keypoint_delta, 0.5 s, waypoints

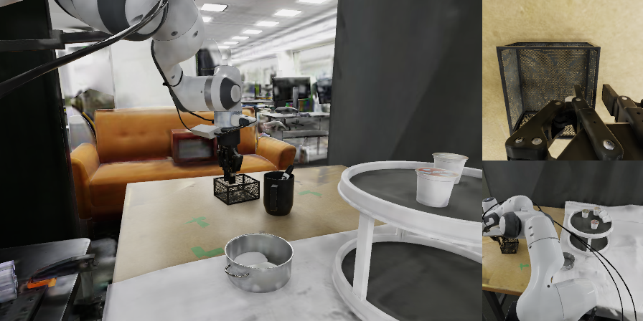R -38 284 940, 1 100 -2, -50 2 86, 30. Camera 331, 0 23 97, 100 0 0

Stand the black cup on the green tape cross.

R539407457497501503501501495
